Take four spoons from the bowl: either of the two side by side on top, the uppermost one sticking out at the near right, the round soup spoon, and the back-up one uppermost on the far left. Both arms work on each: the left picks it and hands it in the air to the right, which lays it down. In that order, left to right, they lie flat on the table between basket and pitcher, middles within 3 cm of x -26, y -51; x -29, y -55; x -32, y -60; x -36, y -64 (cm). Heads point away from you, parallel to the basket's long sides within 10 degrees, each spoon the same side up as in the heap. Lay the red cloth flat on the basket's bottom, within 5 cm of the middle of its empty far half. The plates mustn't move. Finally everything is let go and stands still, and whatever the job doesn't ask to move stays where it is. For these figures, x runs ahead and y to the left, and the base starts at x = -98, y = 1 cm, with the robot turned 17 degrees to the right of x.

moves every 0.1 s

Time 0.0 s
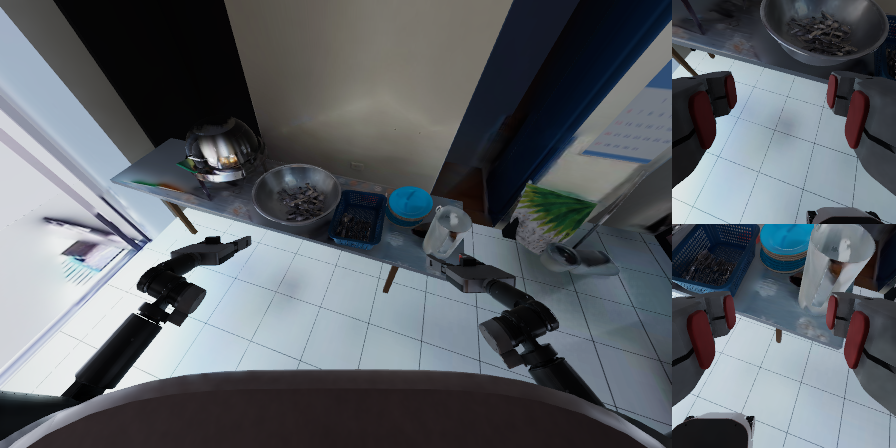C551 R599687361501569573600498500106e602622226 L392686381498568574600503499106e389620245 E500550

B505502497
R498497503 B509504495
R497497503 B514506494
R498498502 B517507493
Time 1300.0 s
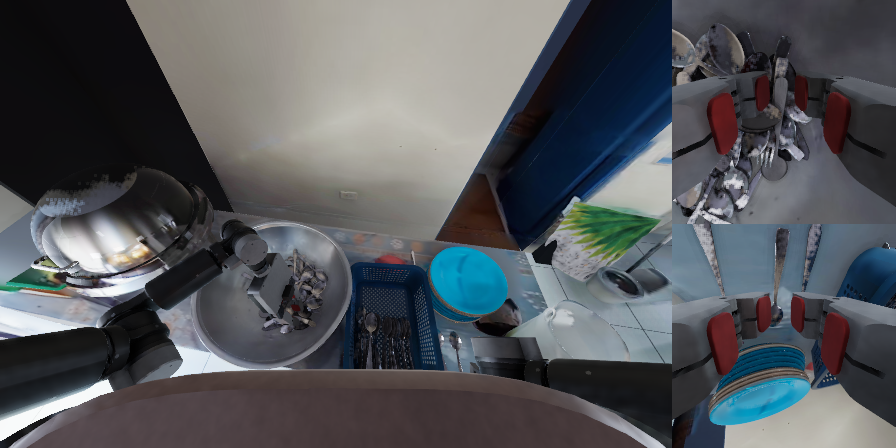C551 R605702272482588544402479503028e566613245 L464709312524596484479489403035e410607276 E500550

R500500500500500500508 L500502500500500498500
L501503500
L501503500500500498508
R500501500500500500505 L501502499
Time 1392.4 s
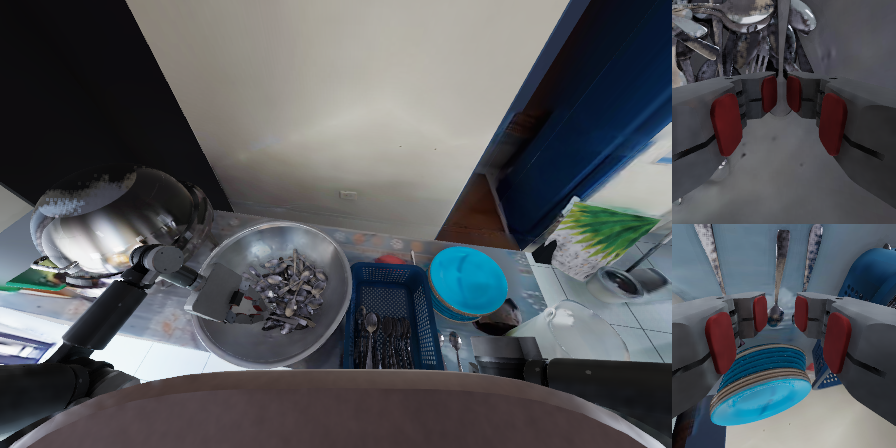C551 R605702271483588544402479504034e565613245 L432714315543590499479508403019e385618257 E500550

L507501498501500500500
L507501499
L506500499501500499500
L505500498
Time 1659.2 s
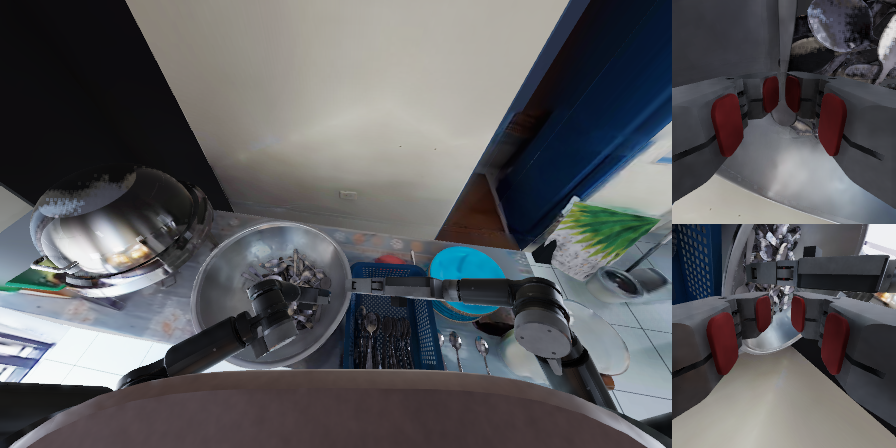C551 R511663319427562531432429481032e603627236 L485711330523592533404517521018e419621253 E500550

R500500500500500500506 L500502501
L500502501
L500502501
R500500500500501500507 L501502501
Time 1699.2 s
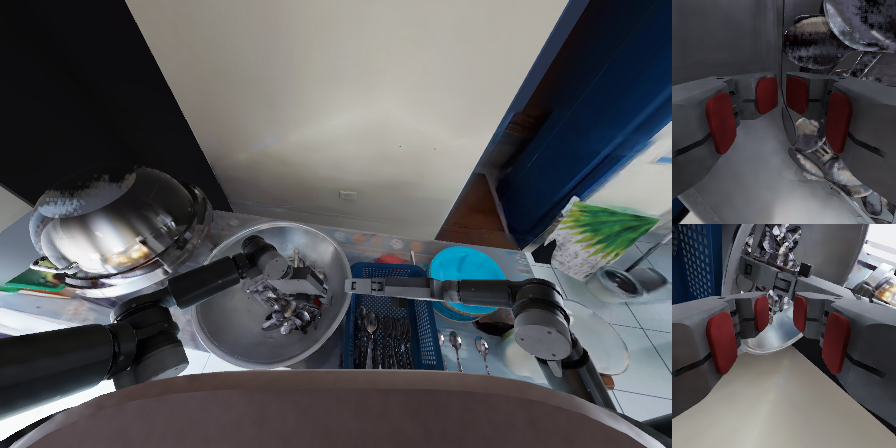C551 R511663319428562531432429481030e603627236 L487717326538593500409537520009e416604278 E500550

L499499500500500500505
R500500500500500500506 L499499500500500500508
L500498500500500500505
L500499500500500500507
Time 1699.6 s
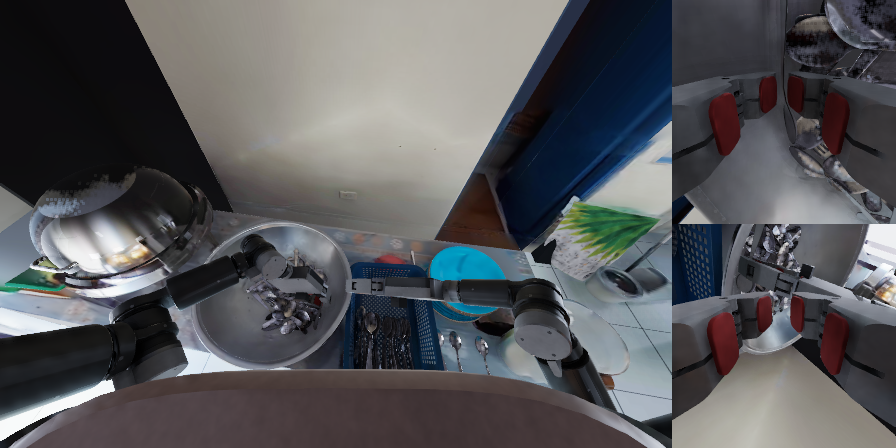C551 R511663319428562531432429481030e603627236 L487717326538592500409537520018e416605278 E500550

R500500500500500500505 L499499500
hold
L500500500500500500506
L500500500500500500507e496498503
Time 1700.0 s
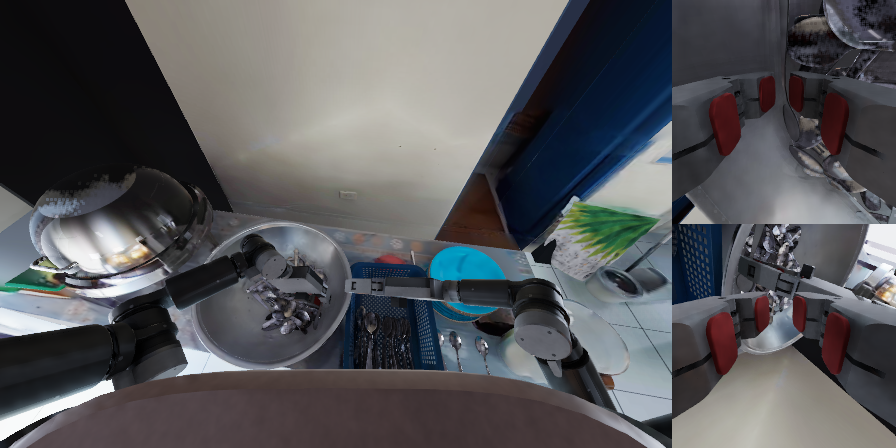C551 R511663319428562531432429481032e603627236 L487716326538593500409537520022e416605278 E500550

L500499500501499505500e504497502
L499500500503500509500
L504497500504501509500
R500500500500500500506 L502498500503500510500
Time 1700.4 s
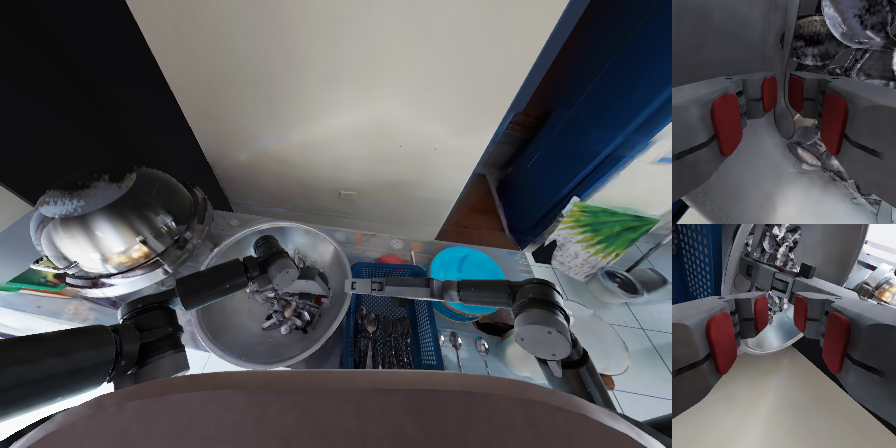C551 R511663319428562531432429481034e603627236 L486716326526596503405525521019e421603278 E500550

L502498499504500510500
L503497500504500510500e529488495
R500500500500500500506 L503499499502500506500e521491497
L504499499
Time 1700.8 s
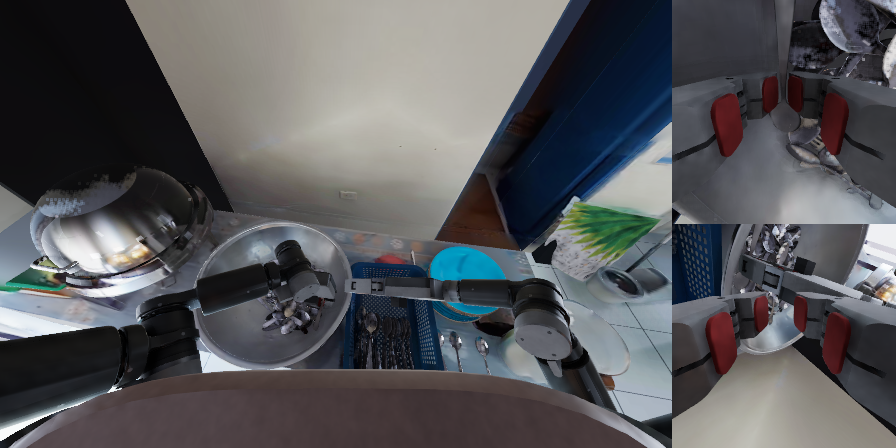C551 R511663319428562531432429481031e603627236 L487716326515599507403513521019e430599277 E500550

hold
hold
hold
hold
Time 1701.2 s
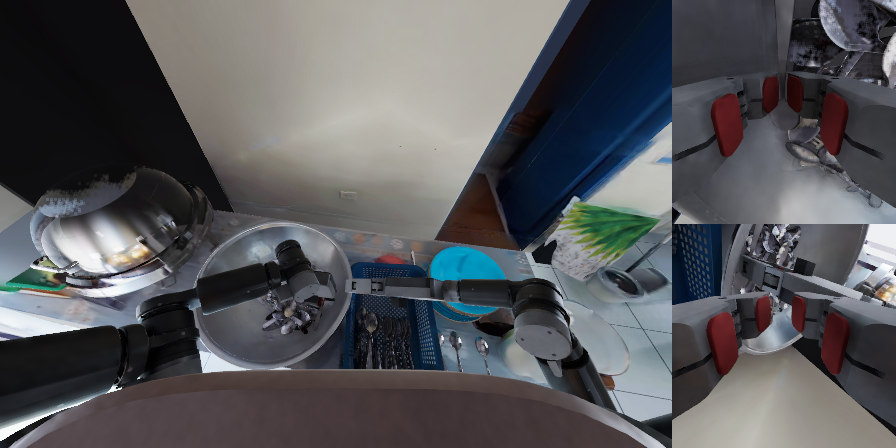C551 R511663319428562531432429481030e603627236 L486716326514599507403513521018e430599277 E500550

hold
R500500500500500500505
hold
hold
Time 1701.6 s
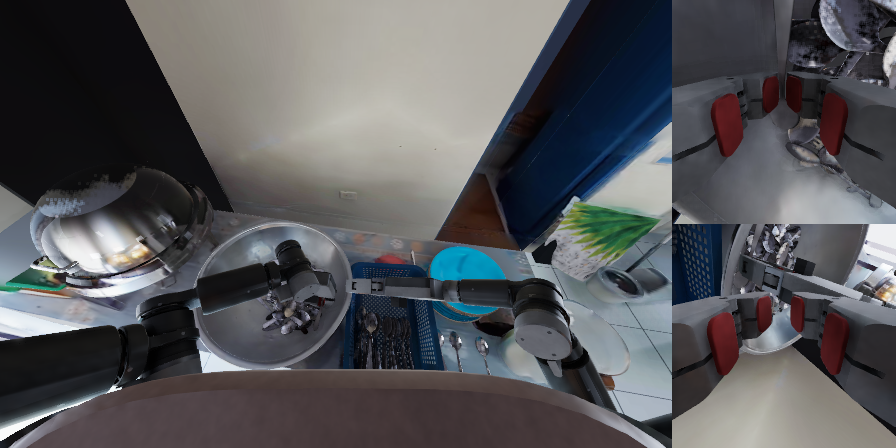C551 R511663319428562531432429481031e603627236 L487716326515599507403513521020e430599277 E500550

R500500500500500500506
hold
hold
R500500500500500500505
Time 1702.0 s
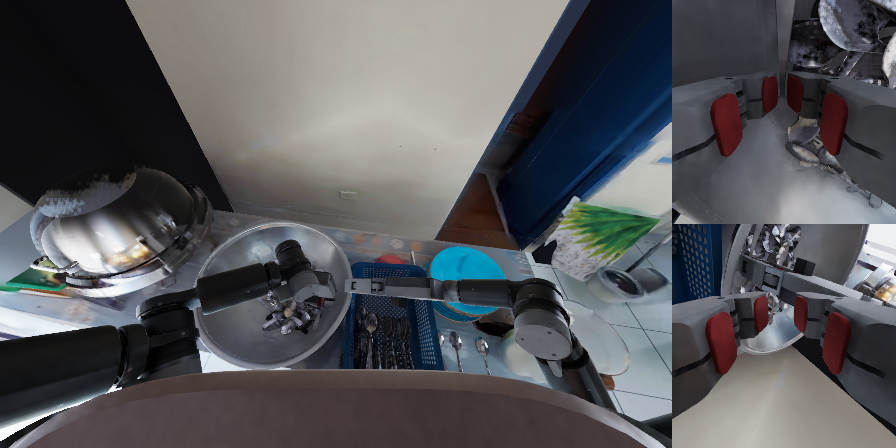C551 R511663319428562531432429481035e603627236 L487716326515599507403513521019e430599277 E500550

hold
hold
R500501500500500500506
hold
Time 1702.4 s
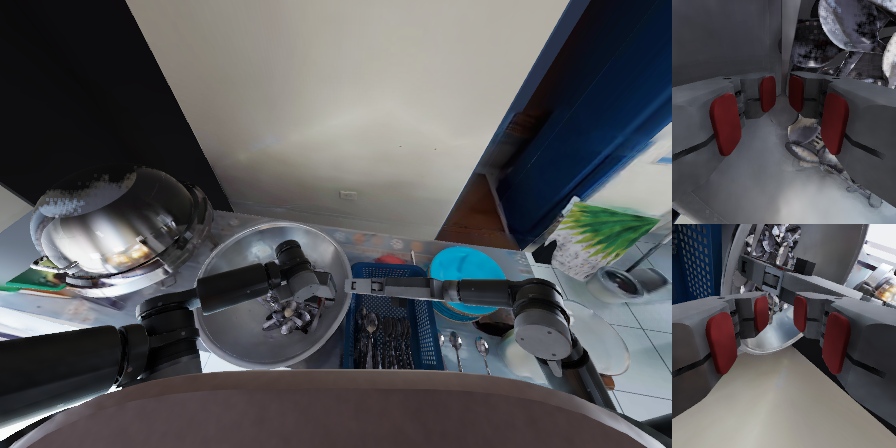C551 R511663319428562531432429481031e603627236 L487716326515599507403513521022e430599277 E500550

hold
hold
hold
L500500500500500500505
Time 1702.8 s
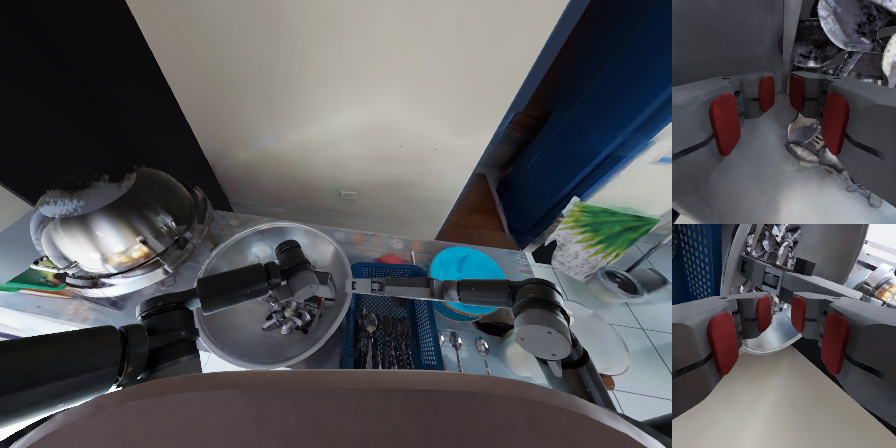C551 R511663319428562531432429481028e603627236 L486716326514599507403513521023e430599277 E500550

hold
R500500500500500500505
hold
hold
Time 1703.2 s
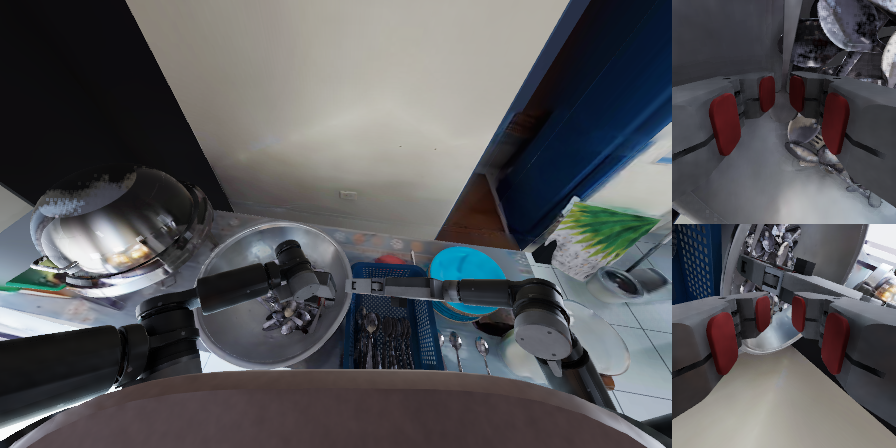C551 R511663319428562531432429481032e603627236 L486716326514599507403513521021e430599277 E500550

R500500500500500500505
hold
hold
R500500500500500500507
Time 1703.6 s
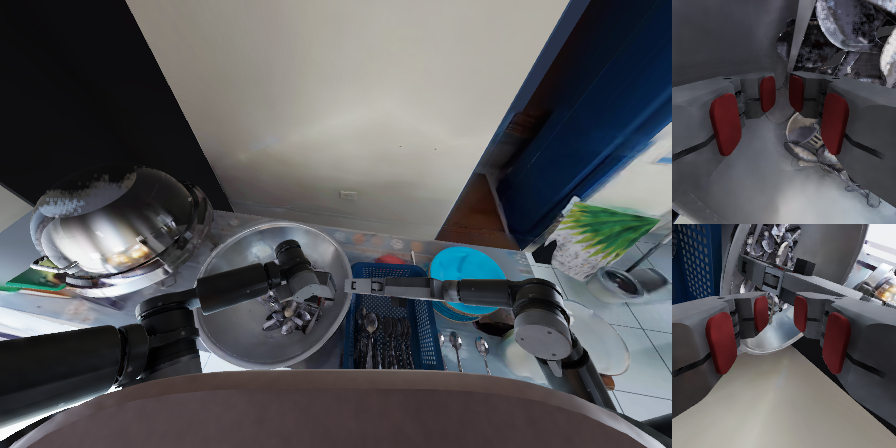C551 R511663319428562531432429481033e603627236 L486716326514599507403513521021e430599277 E500550

hold
hold
R500500500500500500507 L500500500500500500505
hold
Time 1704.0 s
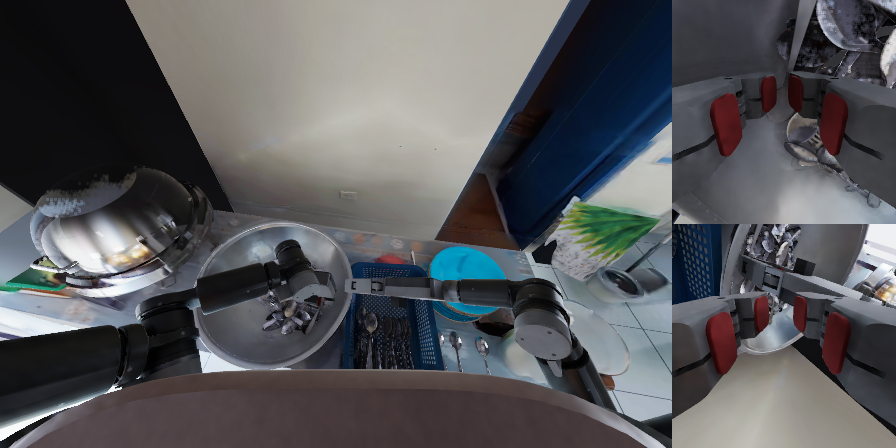C551 R511663319428562531432429481031e603627236 L486716326514599507403513521019e430599277 E500550

hold
hold
hold
hold
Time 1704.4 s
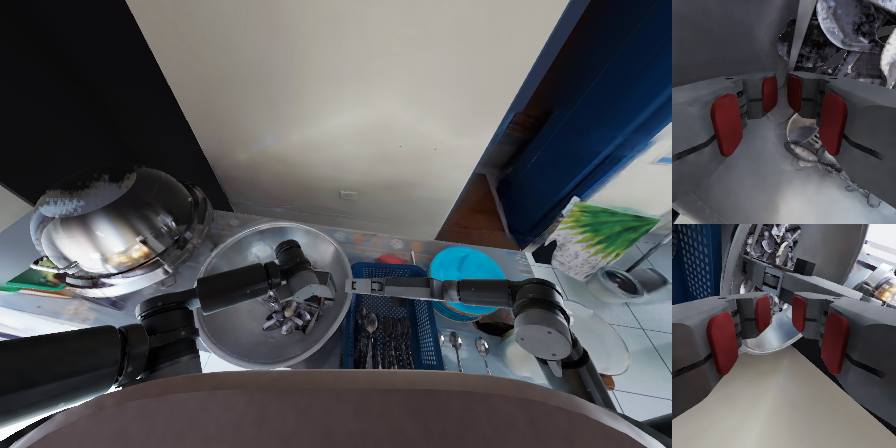C551 R511663319428562531432429481030e603627236 L486716326514599507403513521020e430599277 E500550

hold
R500500500500500500506 L500500500500500500505
hold
hold
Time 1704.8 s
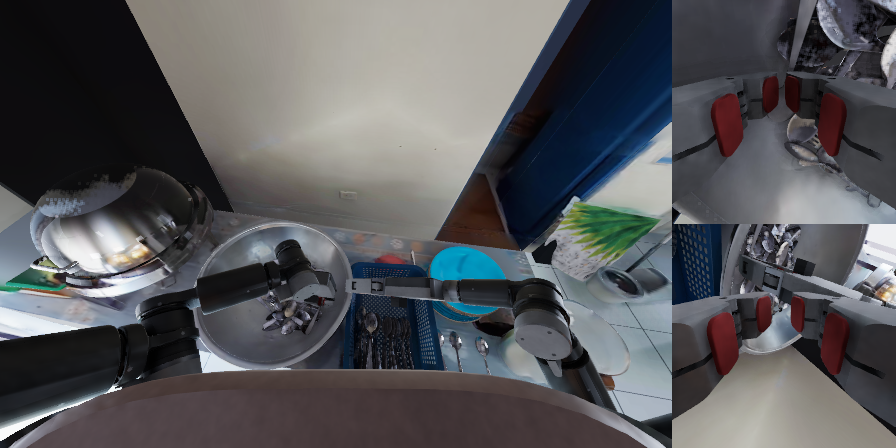C551 R511663319428562531432429481028e603627236 L486716326515599507403513521018e430599277 E500550

R500500500500500500505
hold
hold
R500500500500500500507
